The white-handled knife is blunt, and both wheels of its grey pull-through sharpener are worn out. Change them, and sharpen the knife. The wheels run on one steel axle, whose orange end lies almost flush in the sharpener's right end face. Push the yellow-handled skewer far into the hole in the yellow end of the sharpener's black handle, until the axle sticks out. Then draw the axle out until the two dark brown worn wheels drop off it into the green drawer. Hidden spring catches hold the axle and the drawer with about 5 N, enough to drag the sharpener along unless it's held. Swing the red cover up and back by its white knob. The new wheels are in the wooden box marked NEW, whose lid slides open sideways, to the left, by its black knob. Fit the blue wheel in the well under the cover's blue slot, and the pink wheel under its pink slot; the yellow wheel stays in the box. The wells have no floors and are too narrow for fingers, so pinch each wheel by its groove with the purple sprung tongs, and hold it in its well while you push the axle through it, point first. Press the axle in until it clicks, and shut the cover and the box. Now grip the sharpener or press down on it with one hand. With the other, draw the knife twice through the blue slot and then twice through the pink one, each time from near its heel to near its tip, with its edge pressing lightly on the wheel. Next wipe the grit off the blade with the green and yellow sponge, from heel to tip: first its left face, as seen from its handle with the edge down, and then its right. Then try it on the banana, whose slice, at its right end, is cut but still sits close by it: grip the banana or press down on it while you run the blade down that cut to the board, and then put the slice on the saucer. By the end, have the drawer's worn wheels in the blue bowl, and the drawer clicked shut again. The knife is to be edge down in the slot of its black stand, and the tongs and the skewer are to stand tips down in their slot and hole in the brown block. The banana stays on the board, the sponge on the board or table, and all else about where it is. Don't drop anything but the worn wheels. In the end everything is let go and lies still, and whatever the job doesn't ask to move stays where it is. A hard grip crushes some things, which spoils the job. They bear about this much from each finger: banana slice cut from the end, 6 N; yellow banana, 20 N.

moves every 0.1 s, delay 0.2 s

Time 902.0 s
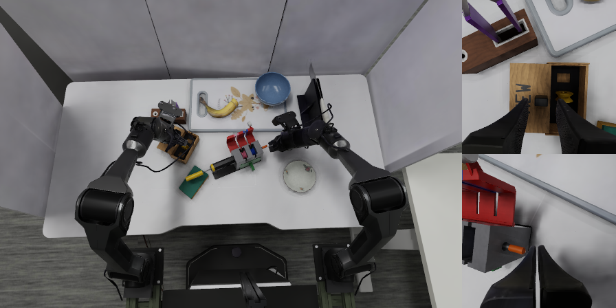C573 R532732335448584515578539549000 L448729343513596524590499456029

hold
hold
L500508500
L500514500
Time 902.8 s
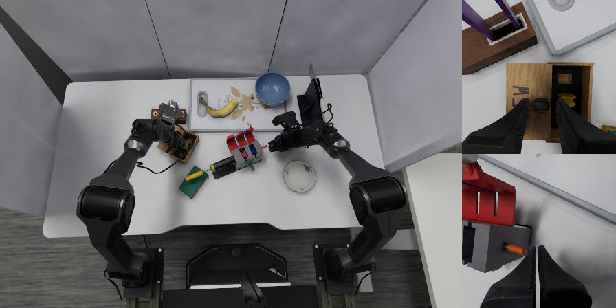C573 R532732335448584515578539549000 L448735342514596523589498455029

L526502488
L529500486
L525497488
L521496490
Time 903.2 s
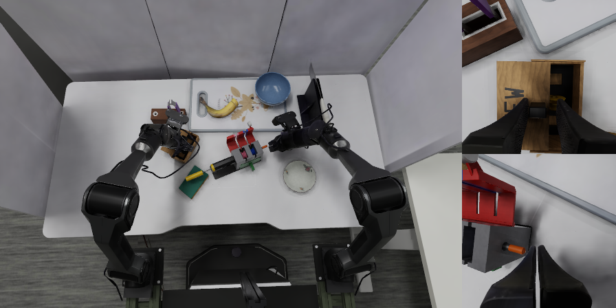C573 R532732335448584515578539549000 L454738339515596522590496456029

L516496492
L513496494
L507489497
L503481499
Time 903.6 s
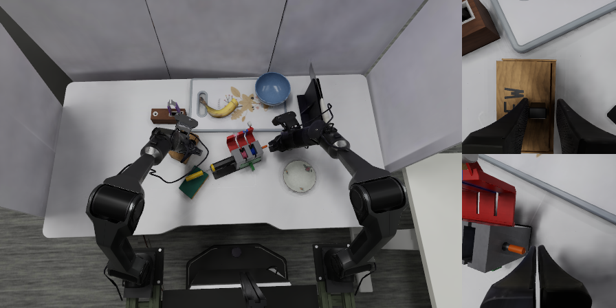C573 R532732335448584515578539549000 L460738336514596522590497456029

L498470497500497498511
L495461494498494496511
L491464487494486492507
L489472481490478488500
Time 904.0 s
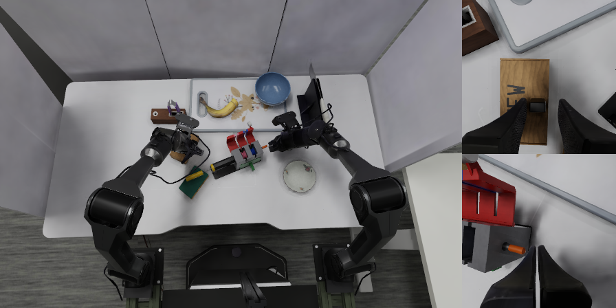C573 R532732335448584515578539549000 L460733335515596522590496457039

L489482475487471485500
L488490470484467484500
L490496467482465483500
L492498467481464482500
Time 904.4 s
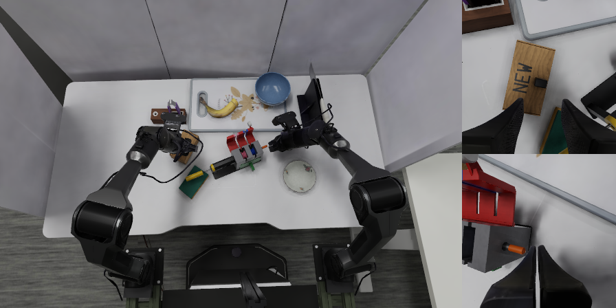C573 R532732335448584515578539549000 L456726328523596517597479485040

L495499469480464481500
L497499470480464481500
L500498471479465482500
L502498473479465482500
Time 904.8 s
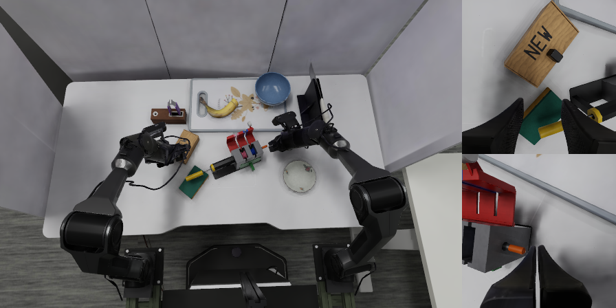C573 R532732335448584515578539549000 L453727318536593511588463530040

L503498476478465482500
L504498478478466481500
L505497480478466481500
L506496482477467481500
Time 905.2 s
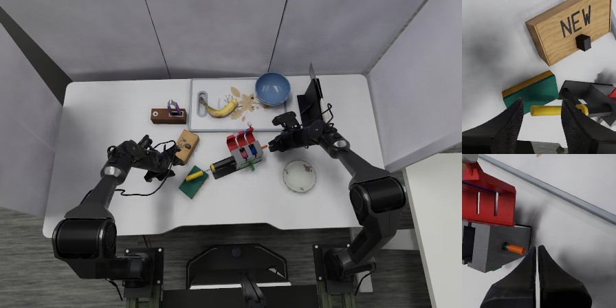C573 R532732335448584515578539549000 L454727310549587508559460570040

L506496485477467481500
L506495487476467481500
L506496490476468480500
L506496492475468480500
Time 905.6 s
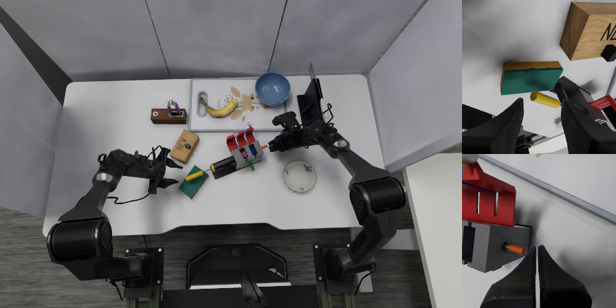C573 R532732335448584515578539549000 L455727305562578510520472594040

L506497494476469480500
L506498496476470480500
L509500498478474481500
L511502500481478483500
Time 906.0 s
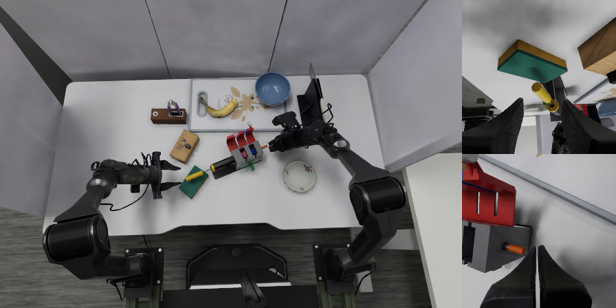C573 R532732335448584515578539549000 L457727304572567518477498597040

L516505501488486488500
L519507502493493492500
L514505501497498495500
L509502500
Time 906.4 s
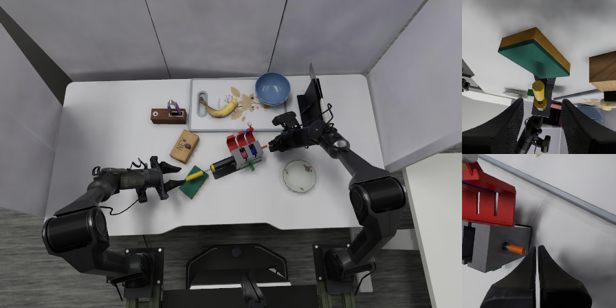C573 R532732335448584515578539549000 L460729305576561522462514591040

L505500498
L504499497
L504499497
L504499497
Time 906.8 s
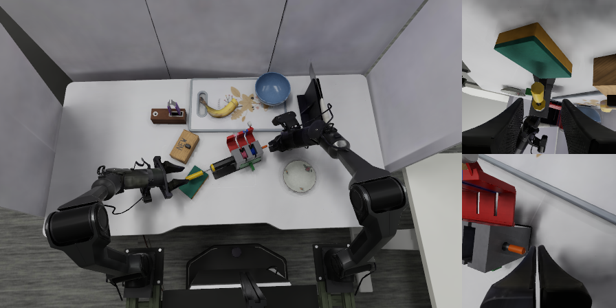C573 R532732335448584515578539549000 L462729305577560523462515591040

L504499497
L504499497
L503499498
L503499498
L502498498
L502498499
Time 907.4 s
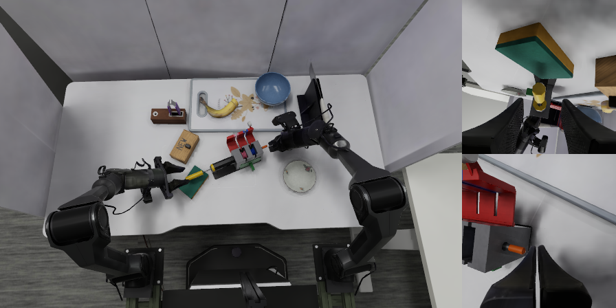C573 R532732335448584515578539549000 L462729305577560522462515591040

L502498499
L502498499
L502498499
L502498499
L501498499
L501498499
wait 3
L505502500
L509506501
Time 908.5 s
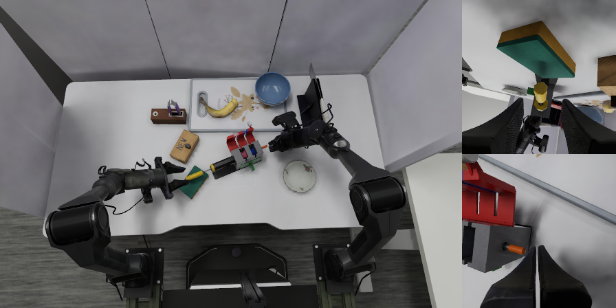C573 R532732335448584515578539549000 L463729305577559522462516591040

L516511503500499500488
L519516505500499501488
L516516505500498502493
L512513505
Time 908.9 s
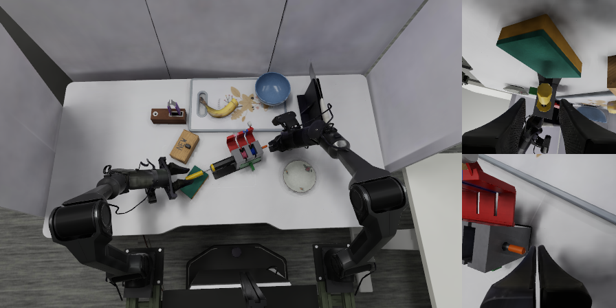C573 R532732335448584515578539549000 L467731305579558521463517591029

L506509504
L502505503
L499504502500500502472
L498503501500500502472
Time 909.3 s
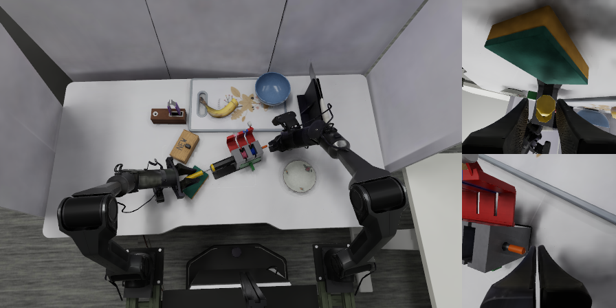C573 R532732335448584515578539549000 L471734306578559522462516591029

L498503501500500501485
L498503501500500501486
L498502501500500501486
L498502501500500502486
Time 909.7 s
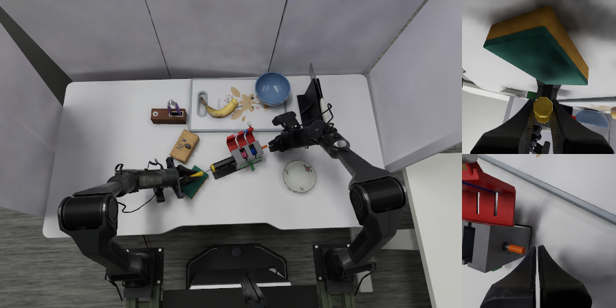C573 R532732335448584515578539549000 L471734306578559522462516591015

L498502501
L498503501
L491501499500500503490
L485500496499499505490
L472499490498499506490
L463498486498499507490
L453500483499500506490
L447500480499500504490
L448498483502502504490
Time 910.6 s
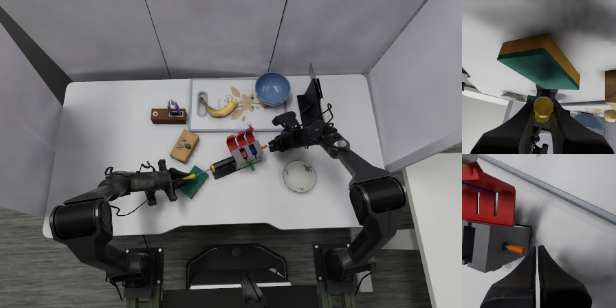C573 R532732335448584515578539549000 L461734302574563522460516590015

L451495486505504505490
L466485503514510511490
L477475519522515516490
L485469531527519519490
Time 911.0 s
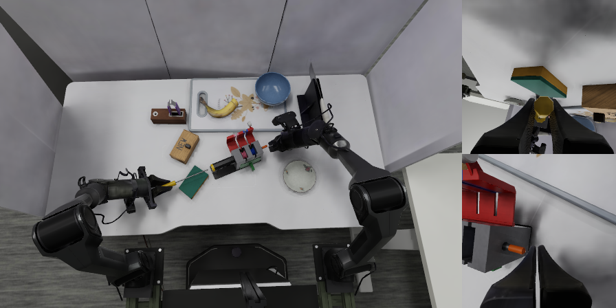C573 R532732335448584515578539549000 L445733297572566522462512592015

L488467534528520521490
L489468534527521522490
L488469534527521523490
L486471535526521524490
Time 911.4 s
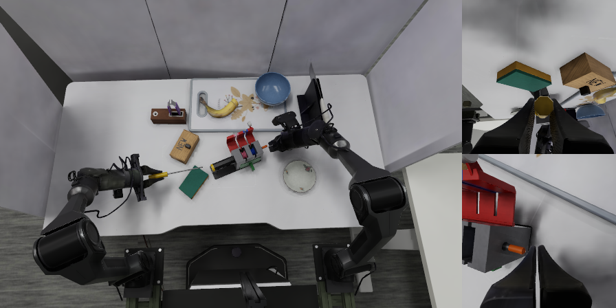C573 R532732335448584515578539549000 L442724307564572527483479596015

L485471537526521525490
L485471538526521526490
L485470540526521527490
L485470542525521527490
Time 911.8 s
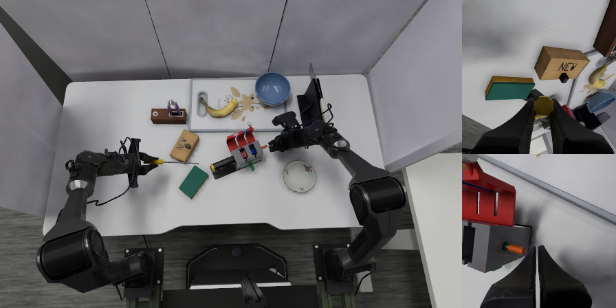C573 R532732335448584515578539549000 L438716317553579531515455588015

L485469543524521528490
L485469545524521528490
L485471546523521528490
L486473548522521529490
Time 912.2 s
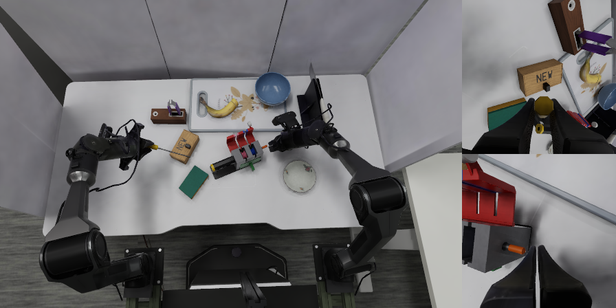C573 R532732335448584515578539549000 L434708328539584538549446569015

L487472550522521529490
L489472551522521530490
L490471552522521530490
L492471553521521531490
